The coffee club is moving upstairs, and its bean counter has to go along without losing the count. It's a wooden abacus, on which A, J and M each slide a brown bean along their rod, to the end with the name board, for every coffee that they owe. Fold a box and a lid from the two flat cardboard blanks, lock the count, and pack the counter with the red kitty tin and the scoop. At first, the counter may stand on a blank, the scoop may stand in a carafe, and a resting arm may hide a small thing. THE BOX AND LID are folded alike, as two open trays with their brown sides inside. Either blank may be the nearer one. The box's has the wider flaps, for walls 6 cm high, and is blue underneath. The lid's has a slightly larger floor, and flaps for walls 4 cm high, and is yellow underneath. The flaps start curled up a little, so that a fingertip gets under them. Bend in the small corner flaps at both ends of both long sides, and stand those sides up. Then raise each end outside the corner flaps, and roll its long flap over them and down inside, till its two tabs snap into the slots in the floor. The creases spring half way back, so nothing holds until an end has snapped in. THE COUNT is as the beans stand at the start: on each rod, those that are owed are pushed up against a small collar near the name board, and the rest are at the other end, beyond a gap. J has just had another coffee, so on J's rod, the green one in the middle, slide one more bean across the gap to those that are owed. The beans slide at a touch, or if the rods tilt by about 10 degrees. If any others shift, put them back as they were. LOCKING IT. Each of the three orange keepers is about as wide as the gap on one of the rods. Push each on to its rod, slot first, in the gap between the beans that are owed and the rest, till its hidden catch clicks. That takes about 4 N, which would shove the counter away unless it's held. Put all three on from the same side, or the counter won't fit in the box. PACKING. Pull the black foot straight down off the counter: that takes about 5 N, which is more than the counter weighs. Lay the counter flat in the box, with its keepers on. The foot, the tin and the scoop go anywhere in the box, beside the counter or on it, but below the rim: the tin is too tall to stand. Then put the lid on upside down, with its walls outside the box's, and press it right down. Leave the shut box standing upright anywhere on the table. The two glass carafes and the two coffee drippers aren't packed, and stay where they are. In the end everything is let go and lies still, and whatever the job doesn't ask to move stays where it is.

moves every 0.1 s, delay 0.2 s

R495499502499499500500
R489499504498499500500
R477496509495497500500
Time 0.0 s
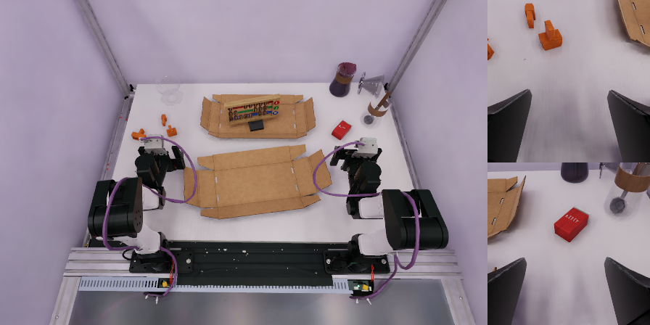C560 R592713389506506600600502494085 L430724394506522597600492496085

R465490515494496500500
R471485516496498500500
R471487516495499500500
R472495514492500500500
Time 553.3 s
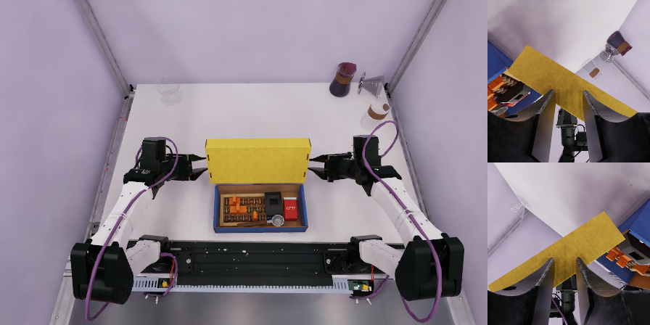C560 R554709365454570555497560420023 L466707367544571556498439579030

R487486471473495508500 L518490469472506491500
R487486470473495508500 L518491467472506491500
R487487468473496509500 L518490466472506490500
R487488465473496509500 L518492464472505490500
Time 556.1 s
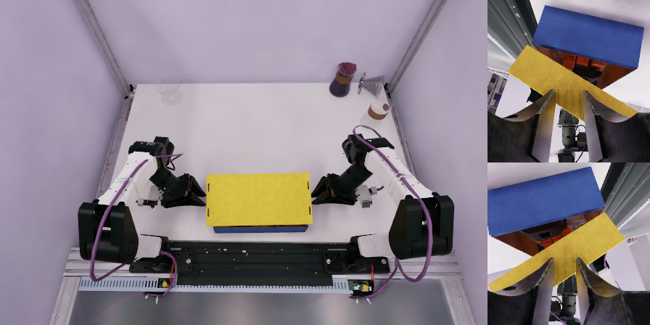C560 R554714334456587478497474403023 L466713334544587477498526596030

R484484485489503511500 L516488485489498489500
R484484485489503511500 L516487485489498489500
R484484485489503511500 L516487485489498489500
R484484485489503511500 L517487485489498489500
R483482483487503510500 L516488483488498488500
R482479480486502509500 L515489481487498487500
R481477478484502507500 L514489480486498486500
R481475478484502506500 L514489480486498484500
R481473481484503506500 L515487481486498483500
R482473482484503505500 L516487481487498483500
R484479484486503505500 L517487484488497482500
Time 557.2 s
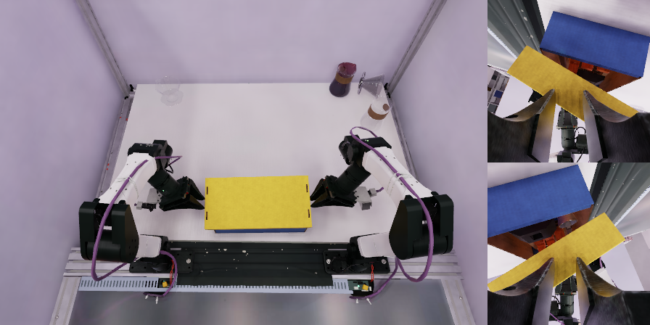C560 R553712331458587473498469405023 L465715332545586474498530595030

R485484486487503505500 L518489486489497482500
R486487487489503505500 L520491488489496482500
R487489489490503505500 L520491491491496483500
R488489490491503505500 L521490492491496483500
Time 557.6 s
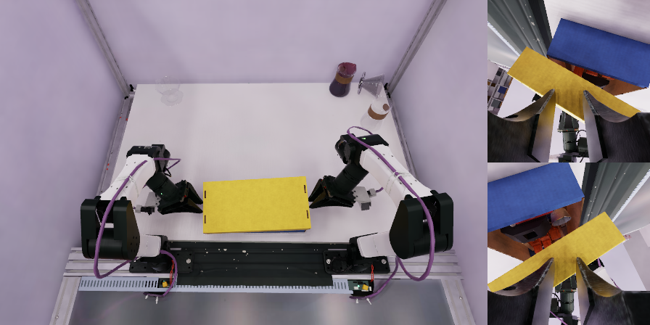C560 R552711329460586468497464407023 L464717330546583470500534594030

R488491491492503505500 L521488494492495483500
R488492491492503505500 L521489494492495483500
R488493491492503505500 L520488494492495483500
R488493491493502506500 L520485494492495483500
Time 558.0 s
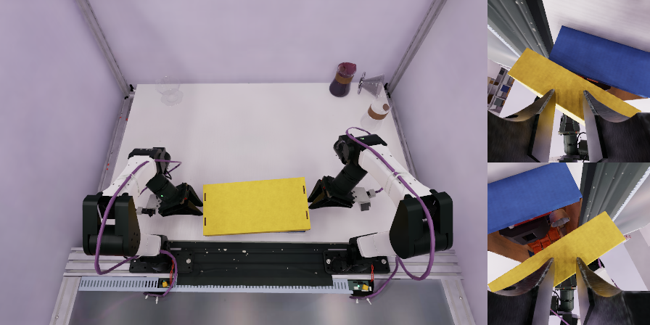C560 R551711329460586468496464407023 L464720329547583469501534594030

R489493491493502506500 L521483494492495484500
R489492491493502506500 L521481494492495484500
R489492491492502506500 L521481493491495484500
R489491491492502506500 L521481493491495484500
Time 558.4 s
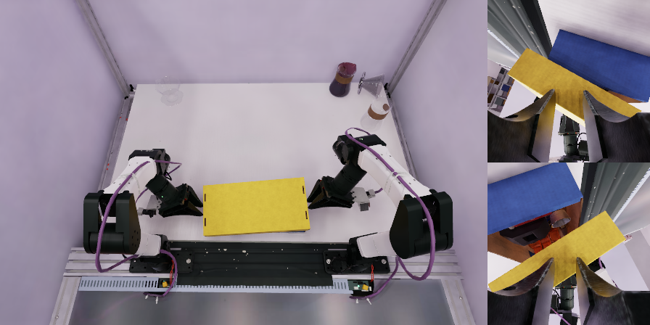C560 R551711329460586468496464407023 L464721329547583469501534594030

R489491491492502506500 L521481493491495484500
R489491490493502506500 L521480493491495484500
R489491491493502506500 L521480493491495484500
R489491490493502506500 L521480492491494484500
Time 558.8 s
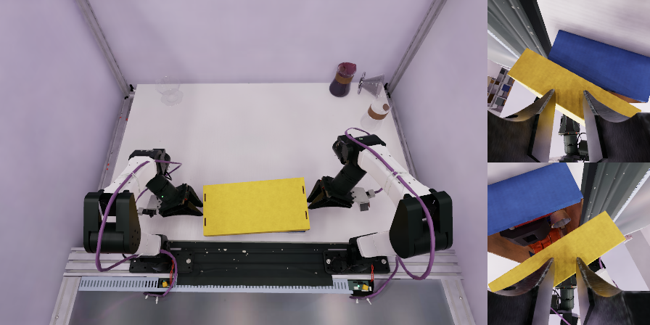C560 R551711329461586468495463407023 L464721330547583469502534594030

R492491494493502507500 L524479496491494485500
R495492498493502507500 L527479500491494485500
R498493502493502507500 L530478504491494486500
R500492505493501508500 L532477507491495486500
R501491506494501508500 L533475509492495487500
R501488508496501508500 L533475510492494487500
R501487507496501508500 L533475510492494487500
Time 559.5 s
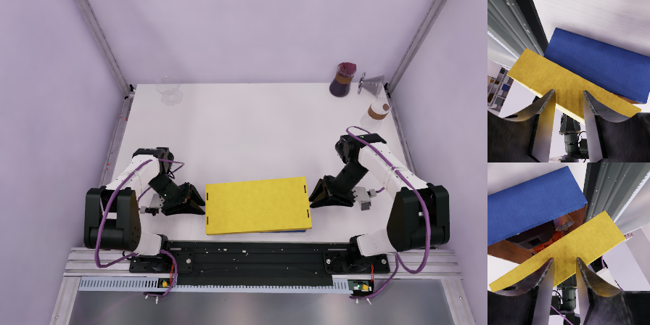C560 R554713332460585466495461408023 L466722332547582469502535594030

R500487506496500508500 L532476509492494487500
R498490502495500509500 L530477506492495487500
R496493498495500510500 L528477503493495488500
R494496495494501510500 L526478500493496489500
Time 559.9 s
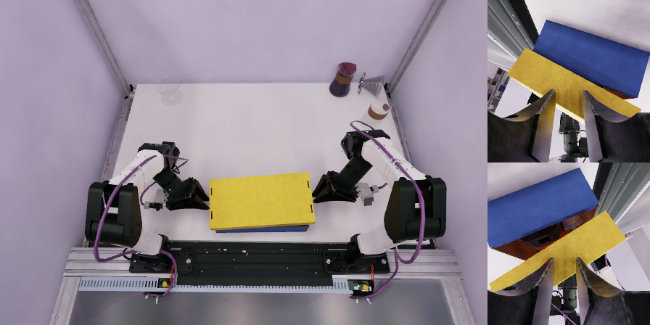C560 R556714336458585467496462408023 L469721335546583469500535594030

R493498494495501511500 L525478499493496490500
R491496493494501510500 L524479499494496490500
R490496493494502511500 L523479498494496490500
R489495493494502511500 L522480498494496491500
